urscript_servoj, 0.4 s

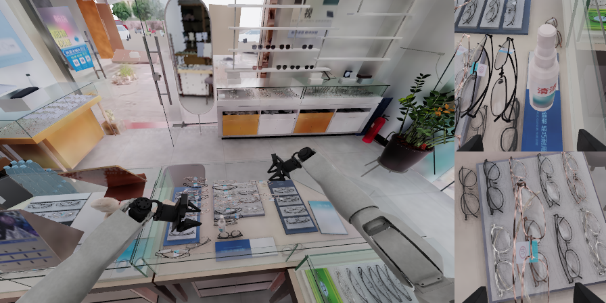R joints -44 -27 35 53 3 -5 77, 733 -178 68, 6 70 -71, 100 -8 1, 50. L joints 2 49 -19 -105 21 13 60, 476 170 111, 13 -87 -48, -99 -14 -1, 54. Torso joints -170. Base. Camera 153 60 713, 77 -1 -64, 0 -100 1
servoj([-0.7632, -0.4683, 0.6178, 0.9210, 0.0442, -0.0806, 1.3428]) # right
rq_move(114) # right
servoj([0.0432, 0.8540, -0.3374, -1.8299, 0.3687, 0.2213, 1.0532]) # left
rq_move(101) # left
set_torso([-0.170])
set_base([0.000, 0.000, 0.0000])

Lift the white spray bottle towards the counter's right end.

servoj([-0.7635, -0.4789, 0.6144, 0.9432, 0.0414, -0.0987, 1.3524]) # right
rq_move(112) # right
servoj([0.0314, 0.8556, -0.3326, -1.8350, 0.3726, 0.2166, 1.0503]) # left
rq_move(98) # left
set_base([0.000, 0.000, -0.0006])
